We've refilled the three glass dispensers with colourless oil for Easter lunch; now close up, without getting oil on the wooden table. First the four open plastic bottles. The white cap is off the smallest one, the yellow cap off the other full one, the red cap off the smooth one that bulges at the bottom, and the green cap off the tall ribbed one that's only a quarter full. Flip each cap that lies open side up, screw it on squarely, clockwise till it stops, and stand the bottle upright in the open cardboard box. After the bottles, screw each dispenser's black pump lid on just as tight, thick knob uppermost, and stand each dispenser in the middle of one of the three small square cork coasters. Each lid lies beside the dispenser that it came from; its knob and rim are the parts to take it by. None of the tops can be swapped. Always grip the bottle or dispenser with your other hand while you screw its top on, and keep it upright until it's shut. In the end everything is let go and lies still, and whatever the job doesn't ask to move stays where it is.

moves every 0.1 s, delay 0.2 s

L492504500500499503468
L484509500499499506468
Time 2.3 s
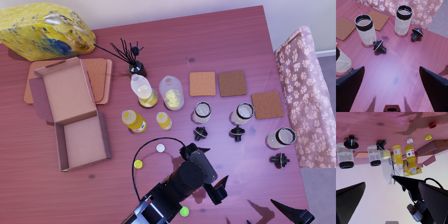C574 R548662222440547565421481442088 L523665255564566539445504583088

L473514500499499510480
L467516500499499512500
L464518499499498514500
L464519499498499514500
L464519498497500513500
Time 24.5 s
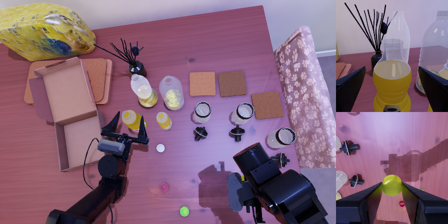C574 R541659242497600504500504400031 L450675295518500598402501518085

L501502501
L501502501
hold
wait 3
L501500500500499500460
L500500500500499500460
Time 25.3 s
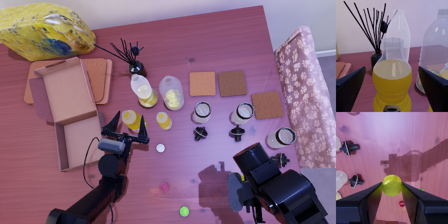C574 R541659242497600504500504400031 L450675296518500598402501518085

L500500500500499500460
L499500500500500500460
L499500500500500500460
L499500500500500500460
hold
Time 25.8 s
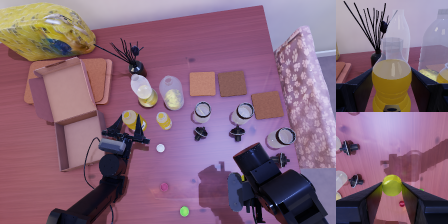C574 R541659242497600504500504400031 L450675296518500598402501518053

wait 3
L500498500
L500496500
L500492499
L501488499
L508480492502502500490
L515473484503505500490
L524469478505507499490
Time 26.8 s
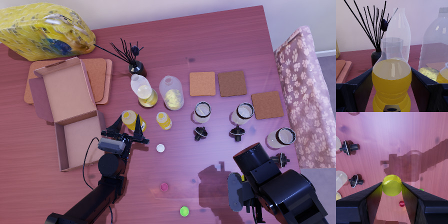C574 R541659242497600504500504400031 L450675294517505598401501517053

L528467475507509498490
L529468474507509498490
L518473483506506498490
L519476483506506498490
L523478478506507497490
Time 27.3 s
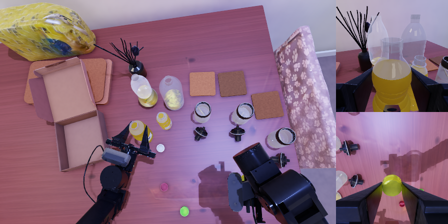C574 R541659242497600504500504400031 L461669284529506595404501529053

L530477473507509497490
L522476482507507497490
L521478482507507497490
L524480478506508496490
L530481473506510496490
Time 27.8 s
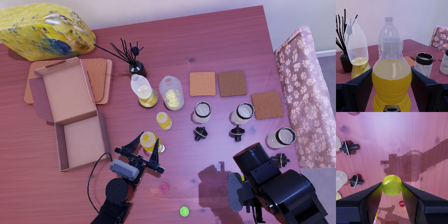C574 R541659242497600504500504400031 L471668274538507592408501538053

L522480481506507496490
L521481482507507496490
L524482479506509496490
L530482473506511495490
L523479481507509495490
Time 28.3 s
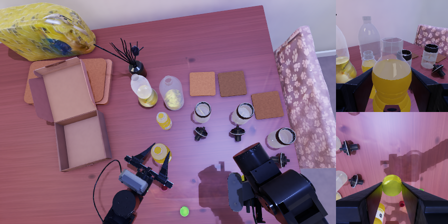C574 R541659242497600504500504400031 L481669265549508587413501549053

L522480481507509495490
L525480479507509494490
L531480473506512494490
L523479481506509494490
L522481482506509494490
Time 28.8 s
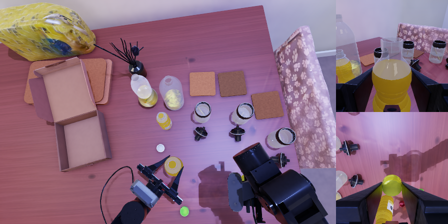C574 R541659242497600504500504400031 L494670253564508577423501564053

L525481479506510494490
L531482473505513494490
L523481480505510494490
R499501499500499500490 L523483482505509493490
R497503497501498500490 L527483480505508493490
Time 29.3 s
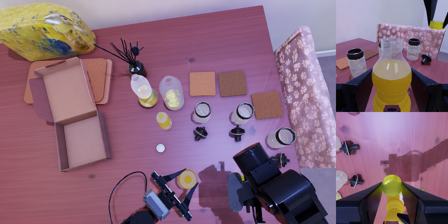C574 R541659242497600504500504400031 L505671242576508565435501576053

R496504496500497500490 L532484475505510493490
R497502498 L523481482505508492490
R494502494501496500490 L522484484505506492490
R489503489501493500490 L526486482505506492490
R488503489501493501490 L527487480504507492490
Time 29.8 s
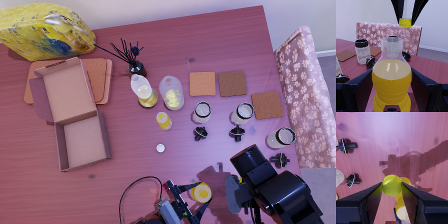C574 R540661240498600503503503400031 L515674234582508556444501583053

R483500486501491501490 L519487486504506492490
R476497482501488501490 L513491491503503493490
R473493481501488500490 L508493495503502494490
R477491485501491500490 L504495497502501496490
R486495491500495500490 L502495498501501497490
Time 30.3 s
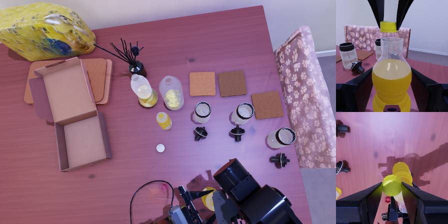C574 R530660233496600504521505402031 L524675228586503550450501586053

R490499491499497499490 L502496498
R491499491500497499490 L502497498
R493500492 L501497498
R495500494500498499490 L501497498
R495501495500498499490 L501497498
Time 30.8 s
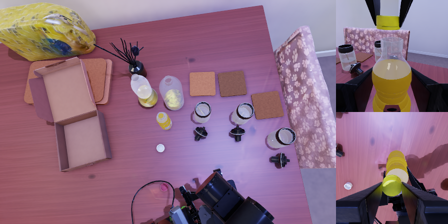C574 R525659228496600503529505404031 L524675228586501550450501586053

R495501494500497499490 L501497498
R497501497 L501497498
R497501497 L501497498
R496501496500498500490 L501497498
R497501496 L501498498
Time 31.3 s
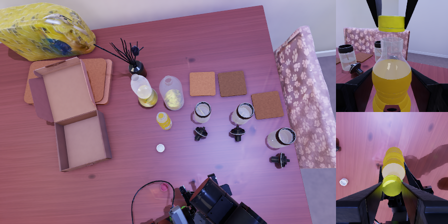C574 R522659226496600503533504406031 L524675228586501550450501586053

R497501497 L501498499
R498501497500499500490 L501498499
R499500498 L501498499
L501498499
L500498500
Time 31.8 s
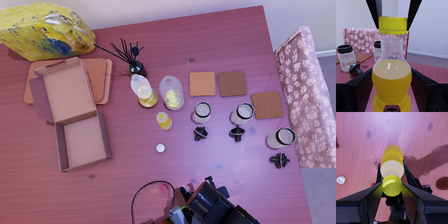C574 R521659224496600503535504406031 L524675228587501550450501587053

L500498501
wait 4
R500503500500501499490
R500507499499501499490
R500510500498501498490
R500510501498501498490
R500509500
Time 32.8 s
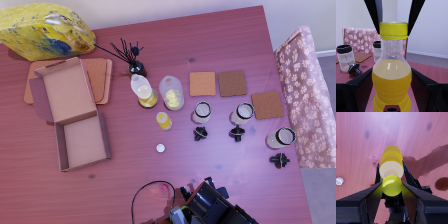C574 R521661224497600502535503406031 L525675228587501549451501587053

R500508500
R500506500
R500506500
R500507500498512499490
R500508500497524498490
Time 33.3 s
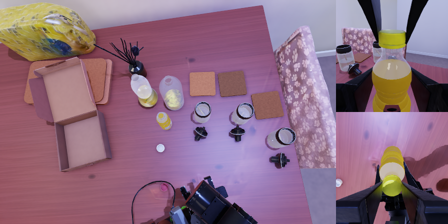C574 R521663224498600502535502406031 L525675228587501549451501587053

R500508499497532499490
R500508499497534499490
R500509500497535499490
R500508500497535498490
R500508500496535498490
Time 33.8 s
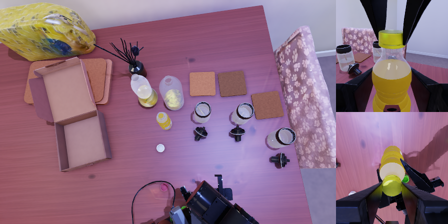C574 R521663224497600502493502400031 L525675228587501549451501587053

R500508500496535498490
R500508500497535498490
R500509499497535498490
R500510500497535498490
R501509500497535498490
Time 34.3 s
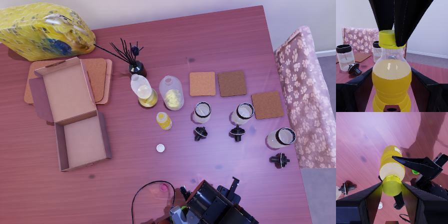C574 R521663224497600502444500417031 L525675228587501549451501587053

R501508500497534498490
R501508500497534498490
R501508500497534498490
R501508501498534499490
R501508501498535499490
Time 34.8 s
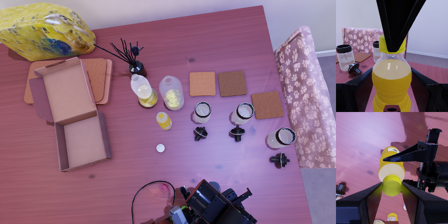C574 R520664224497600501412498452031 L525675228587501549451501587053

R501508501497535498490
R501508501497535497490
R502509500497535497490
R502509501497535498490
R501508501497535498490
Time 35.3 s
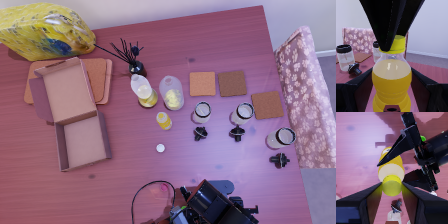C574 R520664224496600501400496506031 L525675228587501549451501587053

R501507502497536498490
R501508502497537497490
R500500500500500500490
R500500500500500500490
hold
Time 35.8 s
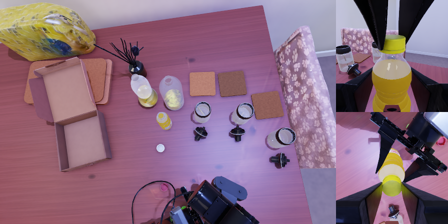C574 R520664224496600500411497545031 L525675227587501549451500587053

R500501500499503500490
hold
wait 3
R500501500499509499490
R500501500499517500490
R500501500499522500490
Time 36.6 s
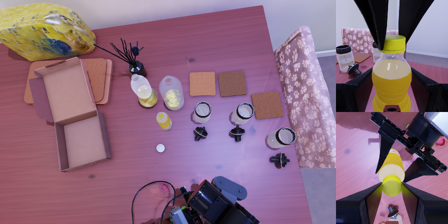C574 R520664224496600500411497546031 L525675227587501549451500587053

R500501501499524500490
R500501501499524500490
R500500500500500500490
R500500500500500500490
hold
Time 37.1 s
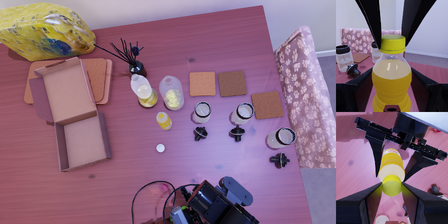C574 R521664224496600500425497566031 L525675227588501548452501588053

hold
hold
R500500499500501500526
R500500500500501500526
R501498500500500500522
R502496502501499499505 L502503497
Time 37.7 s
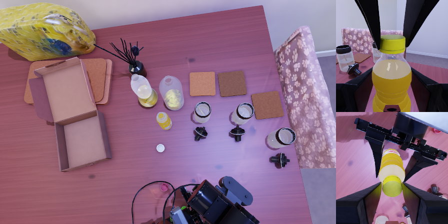C574 R520665224495600499425497566043 L524675228587500550450501587053

R502492502 L502503496
R503490503 L502503496
R513492509501500498500 L501499497
R523495516 L500495498500501500490
R522497516501500499500 L496490501500500499490
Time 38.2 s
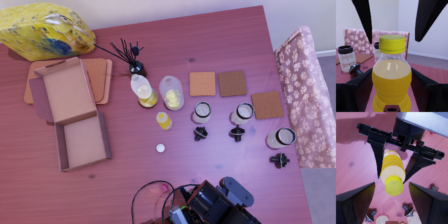C574 R521661225495600499426497568056 L524674228587500550450501587053

R516498512 L493489504500498499490
R512499508 L481488509500495499490
R511500507501498499500 L471490513499493500490
R509500506 L470492514499493501490
R509500506502499499500 L470492514499493501490
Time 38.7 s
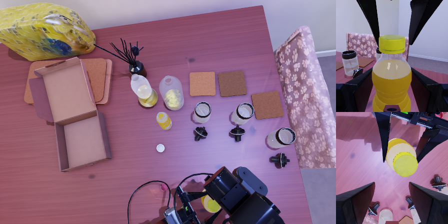C574 R528661230495600499428497569056 L518668230585498553447502585053

R509500507 L468493514499492501490
R509500508 L466493516499491501490
R507500506 L476496511499494501490
R507500506502499499500 L476497510499494501490
R508500507 L472496511499493501490
